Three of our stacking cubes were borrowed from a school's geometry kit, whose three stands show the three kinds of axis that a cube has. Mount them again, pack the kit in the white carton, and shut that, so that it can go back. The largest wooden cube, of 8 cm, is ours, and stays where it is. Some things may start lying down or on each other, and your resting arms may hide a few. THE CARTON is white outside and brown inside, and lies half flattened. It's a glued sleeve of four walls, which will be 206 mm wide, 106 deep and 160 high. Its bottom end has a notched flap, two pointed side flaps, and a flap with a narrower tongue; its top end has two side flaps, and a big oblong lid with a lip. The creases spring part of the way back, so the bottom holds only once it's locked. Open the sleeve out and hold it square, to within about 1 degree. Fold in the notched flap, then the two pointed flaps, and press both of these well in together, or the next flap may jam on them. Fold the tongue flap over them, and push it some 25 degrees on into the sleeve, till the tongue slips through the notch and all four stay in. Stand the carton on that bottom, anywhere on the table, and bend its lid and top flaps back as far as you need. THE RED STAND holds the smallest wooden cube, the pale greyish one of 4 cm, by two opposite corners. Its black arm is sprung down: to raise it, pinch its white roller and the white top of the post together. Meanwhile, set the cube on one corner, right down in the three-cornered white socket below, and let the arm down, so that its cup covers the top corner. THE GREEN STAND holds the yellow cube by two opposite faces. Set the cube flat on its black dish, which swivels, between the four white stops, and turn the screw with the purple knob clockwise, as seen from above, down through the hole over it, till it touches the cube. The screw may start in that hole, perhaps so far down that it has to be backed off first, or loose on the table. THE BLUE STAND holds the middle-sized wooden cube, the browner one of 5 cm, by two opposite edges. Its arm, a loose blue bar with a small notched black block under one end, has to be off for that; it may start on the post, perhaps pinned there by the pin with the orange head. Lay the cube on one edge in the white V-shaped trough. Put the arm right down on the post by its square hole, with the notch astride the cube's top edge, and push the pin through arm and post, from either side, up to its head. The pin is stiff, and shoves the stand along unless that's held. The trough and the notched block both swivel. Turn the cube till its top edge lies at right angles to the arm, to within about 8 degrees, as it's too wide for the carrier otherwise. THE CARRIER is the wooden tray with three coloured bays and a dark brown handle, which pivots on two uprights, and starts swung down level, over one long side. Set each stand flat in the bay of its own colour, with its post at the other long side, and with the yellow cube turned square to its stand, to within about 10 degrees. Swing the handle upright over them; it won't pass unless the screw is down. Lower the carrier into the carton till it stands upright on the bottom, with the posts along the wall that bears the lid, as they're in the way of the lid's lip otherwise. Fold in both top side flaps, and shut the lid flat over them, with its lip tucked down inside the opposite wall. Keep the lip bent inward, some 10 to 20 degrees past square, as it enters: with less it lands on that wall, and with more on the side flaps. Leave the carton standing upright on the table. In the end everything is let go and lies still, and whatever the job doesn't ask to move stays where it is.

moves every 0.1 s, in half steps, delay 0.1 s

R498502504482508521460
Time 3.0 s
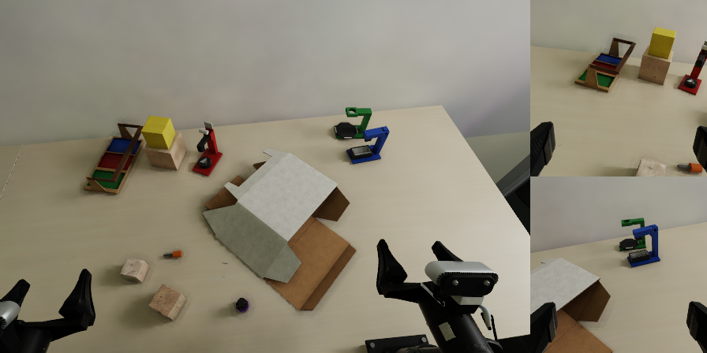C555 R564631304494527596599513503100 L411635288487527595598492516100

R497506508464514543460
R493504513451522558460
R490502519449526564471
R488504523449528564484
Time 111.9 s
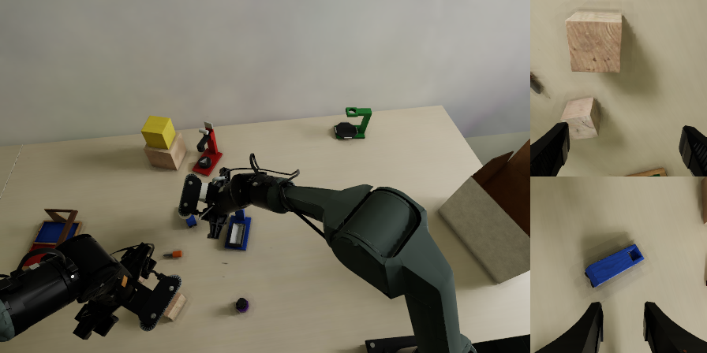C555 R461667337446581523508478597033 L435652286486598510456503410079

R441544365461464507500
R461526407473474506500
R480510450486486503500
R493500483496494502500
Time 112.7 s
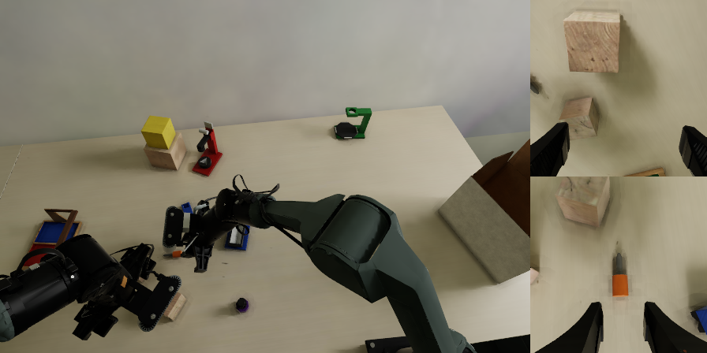C555 R452674318442581498491496600033 L435652285485598509456502410079

R492516497
R484528497498498500500
R480534496
R482530497
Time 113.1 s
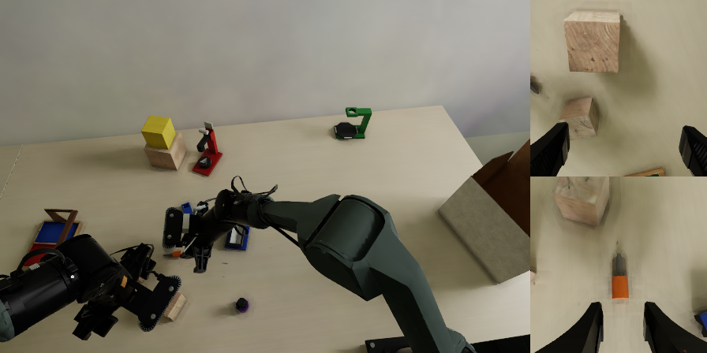C555 R450677318442581497491498600033 L435652285485598509456502410079

R484522495
R484516497
R484514499
R486514501
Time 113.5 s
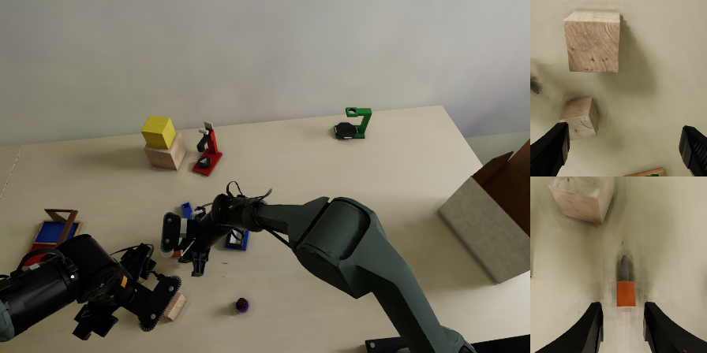C555 R448681316442581495490499599033 L435652285485598509456502410079

R486514503
R486514503
R490510503
R494504502
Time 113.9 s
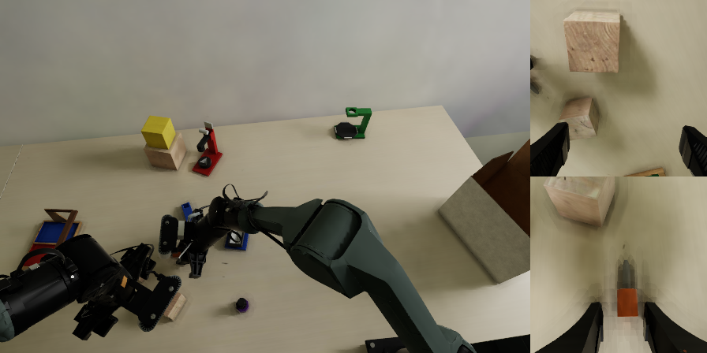C555 R447683316442581495489499599033 L435652285485598509456502410079

R496500504
R496500504
R496500504
R496500504502500500473
R496500502502500500473
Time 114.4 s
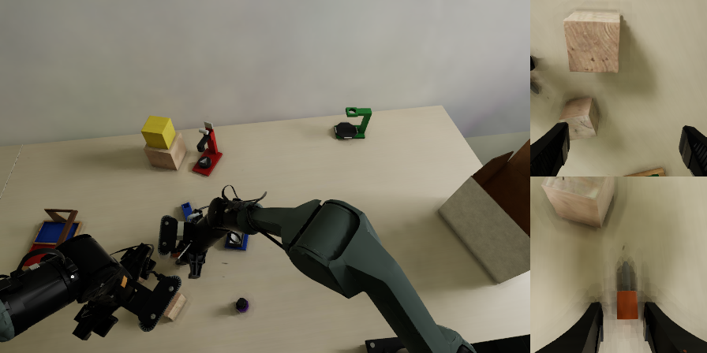C555 R446683317442581495490499599019 L435652285485598509456502410079

R498500500502500500487
R500502500500500500492
R502502500500498500492
R502502500500498500493
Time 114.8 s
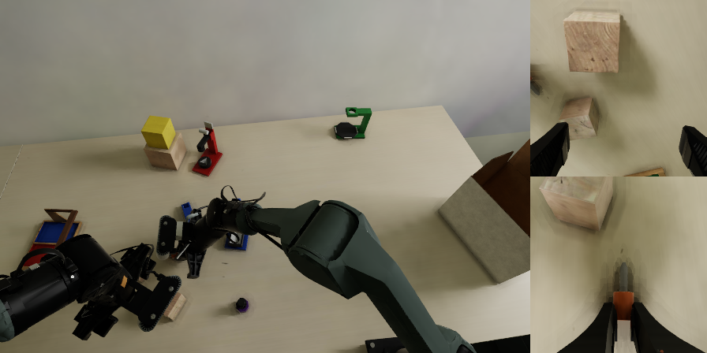C555 R446683317442581496490498599014 L435652285485598509456502410079

hold
hold
hold
hold
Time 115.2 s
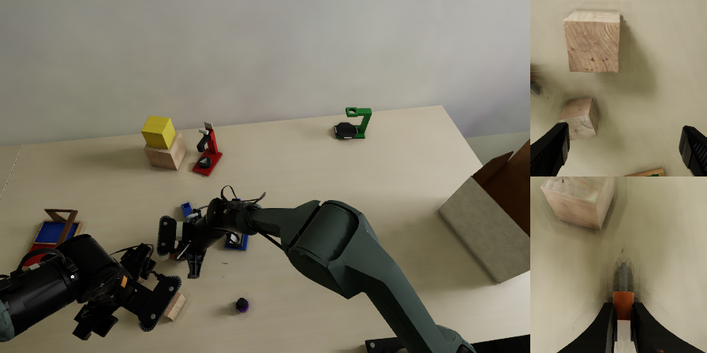C555 R446683317442581496489497599014 L435652285485598509456502410079

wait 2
R508468501
R516438501
R526412502
R534400503500502500490
R570414508498508498490 L521524512502500504500
R601430510498510498490 L542546524505498510500
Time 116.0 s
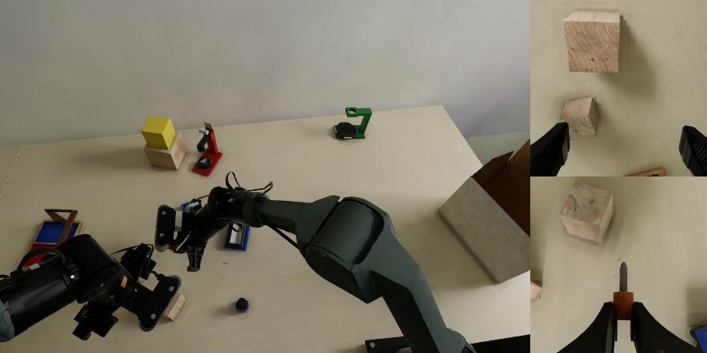C555 R450668317441580497490496599014 L435653285485598509456501410079

R629444515498514496490 L562568529509498515500
R641448516500514498490 L571576534513500513500
R641454522500514500490 L554550528511502507500
R636460527498514500490 L534524523510502501500
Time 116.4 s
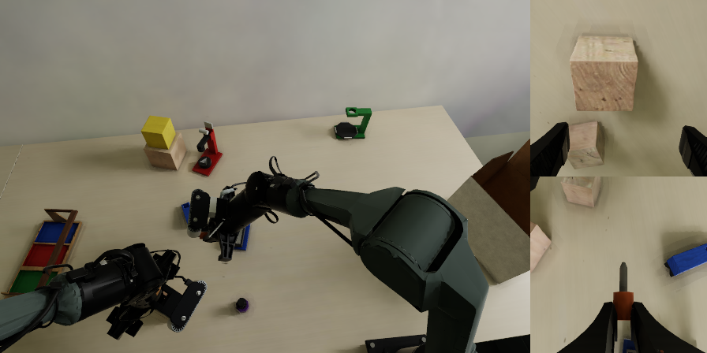C555 R469660320442581501498497600014 L442663287477597510457499410079

R631478541498514500490 L517506515506502498500
R626490548498512500490 L511502513
R624502556498512500490 L511502513
R620506560498512500490 L511502513
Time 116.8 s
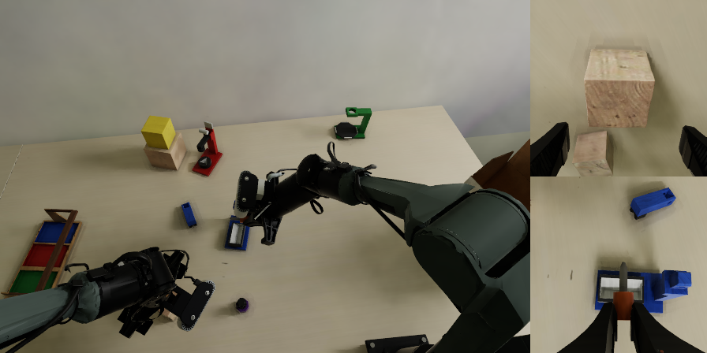C555 R494657330443582507507497600014 L444665288476596511457500410079

R576516554498508502490 L509500509
R534526547 L506500504
R506522527 L504500502
R497508510
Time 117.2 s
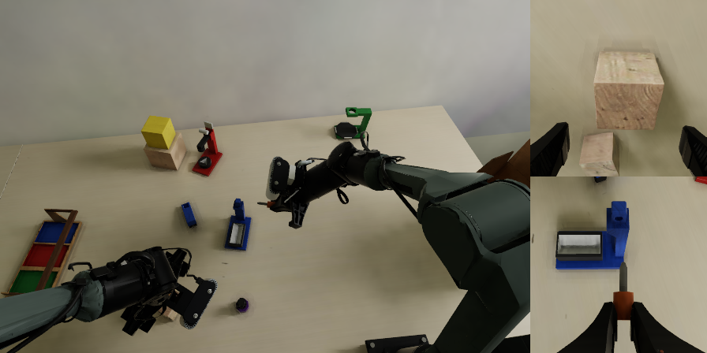C555 R504661339443582509512497599014 L446665289477596513456502410079

hold
R498496498
R498496496
R498496498
